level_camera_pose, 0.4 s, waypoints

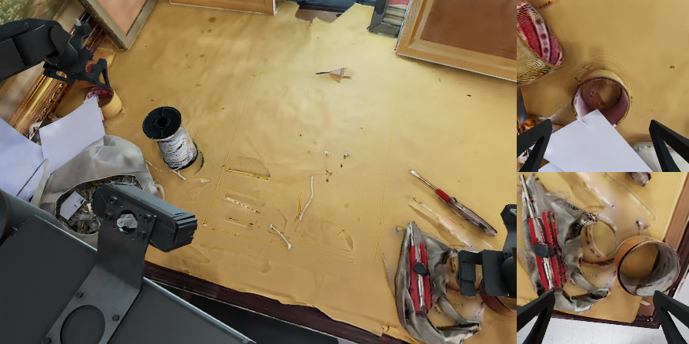R 320 661 121, 1 100 9, 99 1 -15, 99. L -506 656 633, 2 99 10, 96 0 -26, 99. Base. Camera 759, -10 88 47, 99 11 0
R580665280501600509599501485099 L374664408502599510596500474099 B500500500

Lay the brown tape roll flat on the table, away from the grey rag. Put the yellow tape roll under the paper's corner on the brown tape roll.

R593668281502599511598500483099 L371674407502599510597500475099
